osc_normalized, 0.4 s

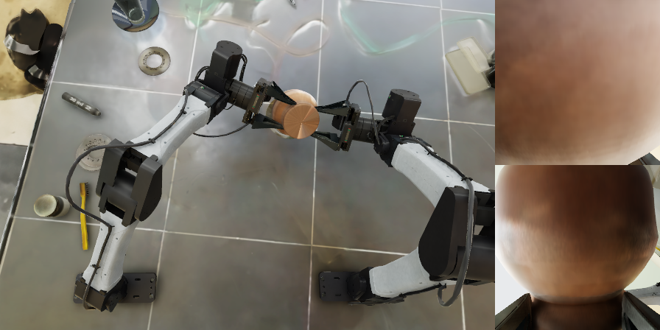R 400 -188 148, 23 97 -12, -74 9 -66, 60. L 410 -111 162, -39 -92 -6, 68 -33 65, 61. Camera 146 -4 772, 22 -3 -97, 0 -100 3

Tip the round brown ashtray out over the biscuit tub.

[0.003, 0.000, -0.001, 0.004, -0.009, -0.004, -0.20, 0.012, 0.007, 0.003, -0.009, -0.005, -0.004, -0.21]
